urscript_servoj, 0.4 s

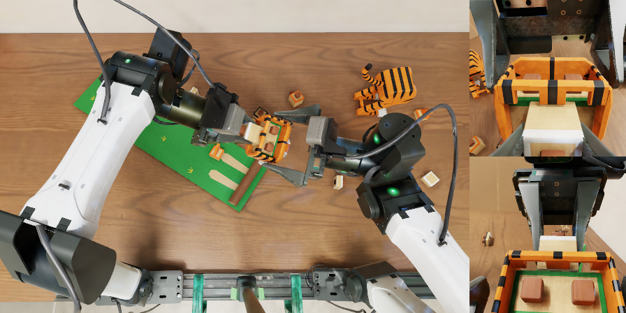R joints 14 65 37 19 -62 -19, 260 -41 303, 26 96 -8, 95 -24 19, 92. L joints -18 99 92 -73 66 91, 277 5 300, -20 -89 -41, -93 30 -20, 31. Camera 65 33 784, 33 -1 -95, -1 -100 0
servoj([0.2487, 1.1275, 0.6376, 0.3263, -1.0887, -0.3261]) # right
rq_move(2) # right
servoj([-0.3169, 1.7239, 1.6113, -1.2680, 1.1499, 1.5924]) # left
rq_move(169) # left

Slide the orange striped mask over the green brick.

servoj([0.1689, 1.0997, 0.6382, 0.2451, -1.1905, -0.3530]) # right
rq_move(0) # right
servoj([-0.3090, 1.7103, 1.5948, -1.2537, 1.1457, 1.5792]) # left
rq_move(255) # left
